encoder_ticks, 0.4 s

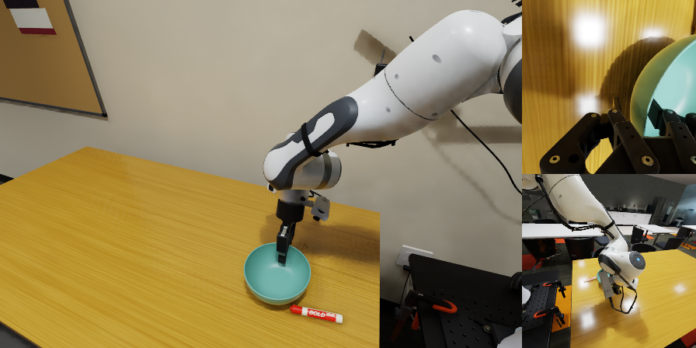R joints 4 32 -21 -115 44 129 -49, 556 -86 32, -1 39 -92, -1 92 39, 38. Camera 448 391 612, 29 -79 -53, -94 -34 0
2096,2410,1809,740,2545,3515,1487,38

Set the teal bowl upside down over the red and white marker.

2098,2408,1811,728,2548,3536,1482,0
